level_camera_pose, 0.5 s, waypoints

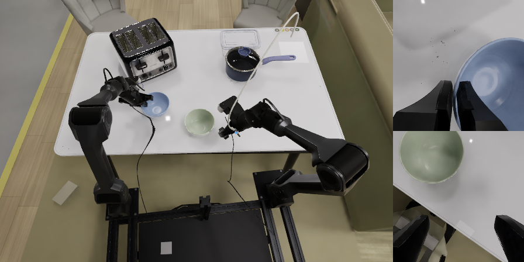R 123 775 425, -24 92 30, 81 1 59, 81. L -262 864 596, 21 94 26, 98 -20 -6, 4. Camera 910, -1 88 47, 100 2 0
R531694356476592530581501559081 L435716399521594526598480494004

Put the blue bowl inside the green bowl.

R531694357477592531581500559081 L435716399521594525598480494000
